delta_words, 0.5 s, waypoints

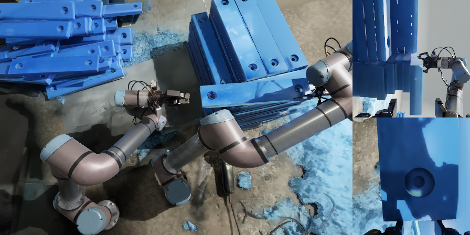R 613 876 399, 11 99 1, -3 0 100, 46. L 51 887 350, 100 0 -1, 0 -100 0, 57. Camera 1265, 0 96 29, 100 0 0

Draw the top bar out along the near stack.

R left 11 down 3 near 14 cw 3 tipleft 3 close 1 L right 0 close 1
